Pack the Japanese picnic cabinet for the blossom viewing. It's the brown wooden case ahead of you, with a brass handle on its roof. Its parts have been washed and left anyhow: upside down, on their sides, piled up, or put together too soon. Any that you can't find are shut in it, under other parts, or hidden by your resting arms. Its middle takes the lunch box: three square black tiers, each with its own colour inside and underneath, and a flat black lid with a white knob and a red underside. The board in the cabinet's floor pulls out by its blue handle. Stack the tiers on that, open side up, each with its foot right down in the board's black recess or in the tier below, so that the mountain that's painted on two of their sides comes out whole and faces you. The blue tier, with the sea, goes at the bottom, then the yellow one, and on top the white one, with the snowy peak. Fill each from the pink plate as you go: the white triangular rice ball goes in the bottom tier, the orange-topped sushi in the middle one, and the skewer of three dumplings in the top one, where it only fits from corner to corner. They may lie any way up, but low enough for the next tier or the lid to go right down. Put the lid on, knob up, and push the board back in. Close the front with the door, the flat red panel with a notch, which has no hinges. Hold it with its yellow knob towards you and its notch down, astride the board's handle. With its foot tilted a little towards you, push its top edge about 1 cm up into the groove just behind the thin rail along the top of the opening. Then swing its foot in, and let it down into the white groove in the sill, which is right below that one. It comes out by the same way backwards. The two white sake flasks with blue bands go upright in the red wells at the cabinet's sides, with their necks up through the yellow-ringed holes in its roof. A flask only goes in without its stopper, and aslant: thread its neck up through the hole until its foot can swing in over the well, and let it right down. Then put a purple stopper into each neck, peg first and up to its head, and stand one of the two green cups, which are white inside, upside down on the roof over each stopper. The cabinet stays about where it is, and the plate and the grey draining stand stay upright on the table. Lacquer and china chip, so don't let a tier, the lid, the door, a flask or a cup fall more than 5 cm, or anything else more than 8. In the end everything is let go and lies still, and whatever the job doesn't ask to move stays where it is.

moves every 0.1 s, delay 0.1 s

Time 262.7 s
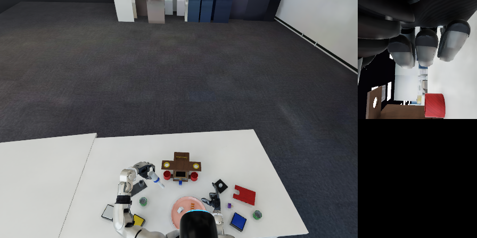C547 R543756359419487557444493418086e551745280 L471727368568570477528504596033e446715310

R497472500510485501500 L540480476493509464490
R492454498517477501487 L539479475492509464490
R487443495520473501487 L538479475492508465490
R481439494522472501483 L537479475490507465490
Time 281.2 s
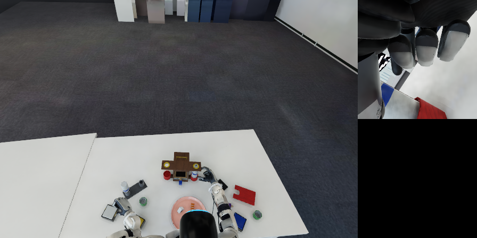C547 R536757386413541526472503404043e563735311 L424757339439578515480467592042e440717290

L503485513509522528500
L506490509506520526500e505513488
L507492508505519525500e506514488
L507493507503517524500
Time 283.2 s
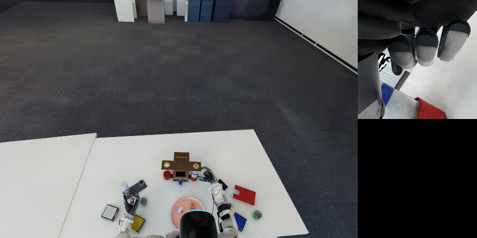C547 R536757386413541526472503404043e563735311 L437756355439511579579498561042e447729292

L496499497
L497500498
L498500499
hold
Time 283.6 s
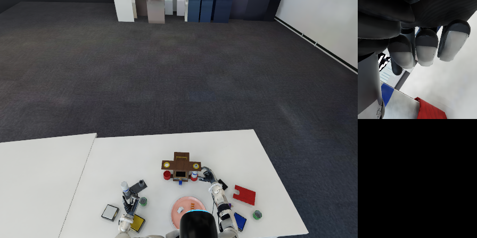C547 R536757386413541526472503404043e563735311 L436756355439510578579499562043e447729291

hold
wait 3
L497498508
L493496515
L490495519
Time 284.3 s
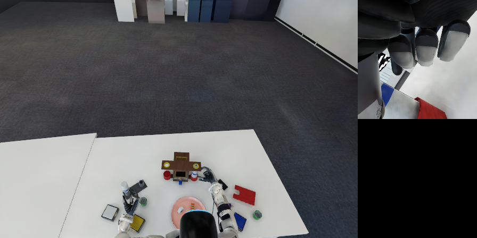C547 R536757386413541526472503404043e563735311 L436755356440509579579500561043e448729292

L489495518499499500500
L492496514
L493497510
L496499507
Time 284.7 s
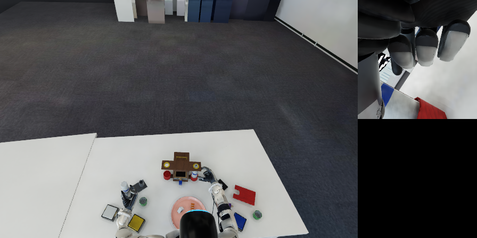C547 R536757386413541526472503404043e563735311 L433754361439510579579501561043e449729295

L497499505
L498498503500499500460
L498498502500499500460
L500499502500500500471
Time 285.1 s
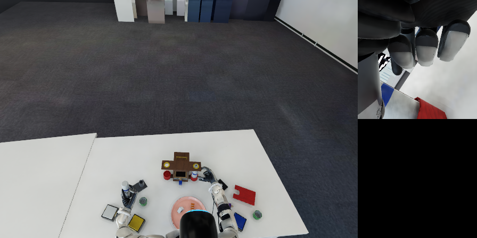C547 R536757386413541526472503404043e563735311 L433754362439510578579501562033e449730296

L499498502500500500471
L500498502500500500471
L500497501
L500496501
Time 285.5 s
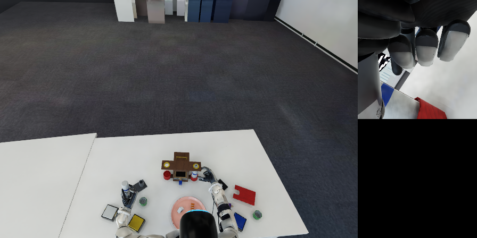C547 R536757386413541526472503404043e563735311 L432754363439511578579501562033e449729296

L500496501
L500497501
L500497500
L500497500
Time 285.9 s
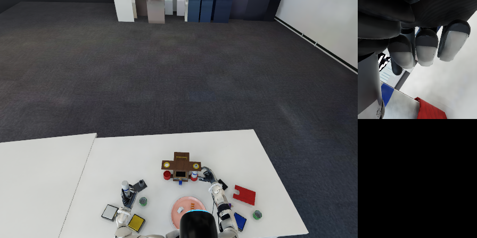C547 R536757386413541526472503404043e563735311 L432754363439512578579501562033e448729296

L500497501
L500497500
L500497500
hold
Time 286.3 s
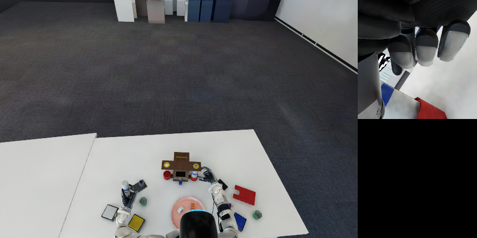C547 R536757386413541526472503404043e563735311 L432753363439511578579501562033e448728296

hold
hold
hold
L500498500
L500495500
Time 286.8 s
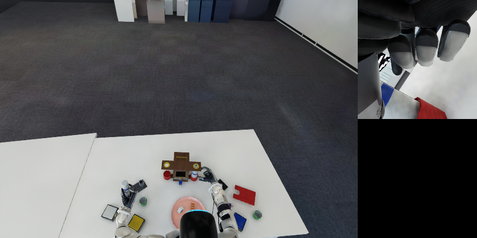C547 R536757386413541526472503404043e563735311 L432753363439510578579501562033e448728296

L500491500
L501488500
L502485500
L503485500
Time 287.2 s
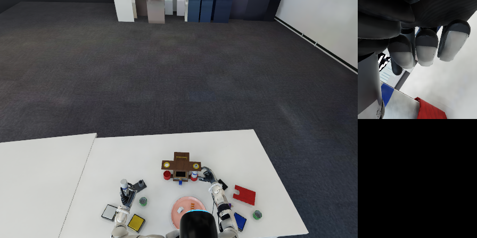C547 R536757386413541526472503404043e563735311 L432748363438509578579501562033e444724295

L503486500
L503487500
L502488500
L502489500e495485504
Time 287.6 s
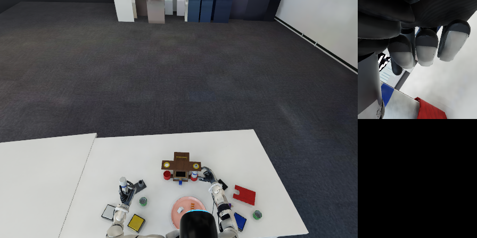C547 R536757386413541526472503404043e563735311 L432742362438510578578501562033e441717294

L502491500e497487505
L501493499
L499496497
L499494499
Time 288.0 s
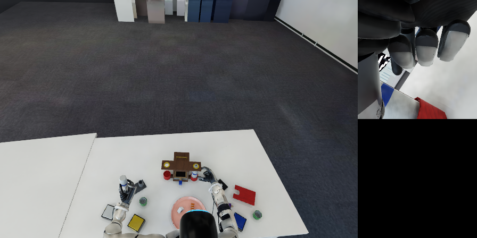C547 R536757386413541526472503404043e563735311 L432738363439510578579502561033e439712295

L500496500
hold
hold
hold
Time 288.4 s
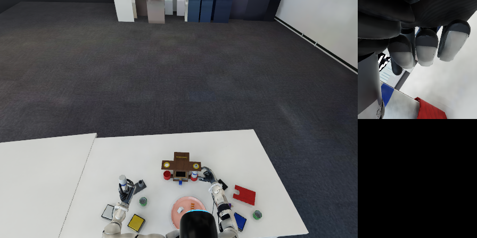C547 R536757386413541526472503404043e563735311 L432737362438510578579501562033e439711294

hold
L500493503501499496490
L502487505503498491490
L506489508504494480490
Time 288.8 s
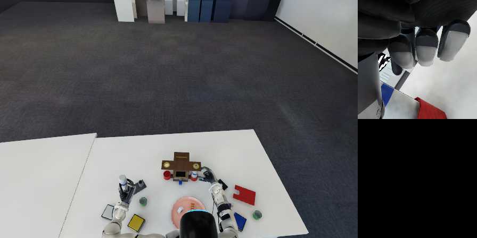C547 R536757386413541526472503404043e563735311 L433736363439511578579499562033e439711295

L510495510505492471490
L512503510505491465490
L512508509505491463490
L512510506504491463490
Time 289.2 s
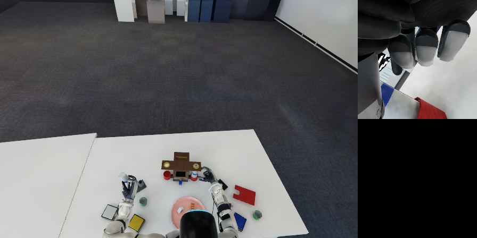C547 R536757386413541526472503404043e563735311 L436735366438528573567471568033e440712296

L512511503504492463490
L514511500503493463490
L514511499503493463490
L516508497504494463490
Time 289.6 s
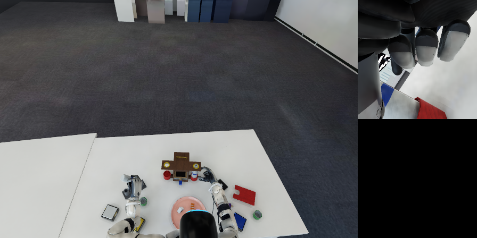C547 R536757386413541526472503404043e563735311 L440740367448551568540444572033e442718297

L517507496504494462490
L517504494504494462490
L517503494504494463490e508519487
L517504494503495463490e509520486
